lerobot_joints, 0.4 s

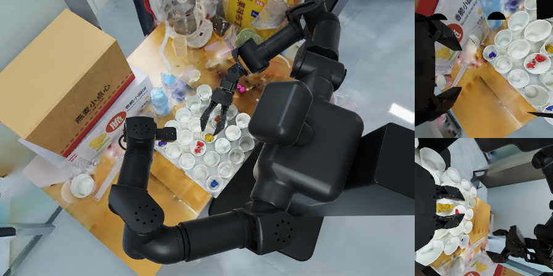R joints -5 -73 41 -131 -38 4 36, 263 -31 137, -1 91 -42, 100 0 -1, 43. L joints -125 32 -136 -110 4 12 -61, 475 166 154, 27 16 -95, -50 86 0, 108. Camera 135 281 1184, 11 -26 -96, -91 -41 0
{"right_j1.pos": -4.9, "right_j2.pos": -72.5, "right_j3.pos": 41.0, "right_j4.pos": -130.7, "right_j5.pos": -37.9, "right_j6.pos": 3.6, "right_j7.pos": 35.7, "right_grip.pos": 40, "left_j1.pos": -124.5, "left_j2.pos": 32.4, "left_j3.pos": -135.6, "left_j4.pos": -110.1, "left_j5.pos": 4.5, "left_j6.pos": 12.4, "left_j7.pos": -61.3, "left_grip.pos": 100}

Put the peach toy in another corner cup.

{"right_j1.pos": -5.4, "right_j2.pos": -74.0, "right_j3.pos": 40.3, "right_j4.pos": -131.9, "right_j5.pos": -38.2, "right_j6.pos": 4.3, "right_j7.pos": 35.4, "right_grip.pos": 42, "left_j1.pos": -124.5, "left_j2.pos": 32.4, "left_j3.pos": -135.6, "left_j4.pos": -110.1, "left_j5.pos": 4.5, "left_j6.pos": 12.4, "left_j7.pos": -61.3, "left_grip.pos": 100}
